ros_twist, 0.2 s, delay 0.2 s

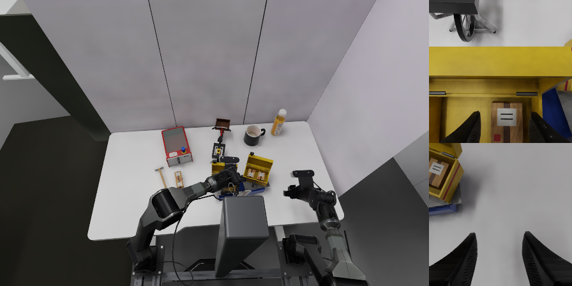R 212 -325 177, 52 2 -86, 3 -100 -1, 40. L 297 -51 127, 40 -5 -92, -15 -99 -1, 41. Camera -127 34 1072, 55 -3 -84, -5 -100 0

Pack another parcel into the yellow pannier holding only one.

right_twist: {linear: {x: 0.000, y: 0.000, z: 0.000}, angular: {x: 0.00, y: 0.00, z: 0.00}}
right_gripper: {position: 0.040}
left_twist: {linear: {x: 0.001, y: -0.001, z: 0.000}, angular: {x: 0.00, y: 0.00, z: 0.00}}
left_gripper: {position: 0.040}
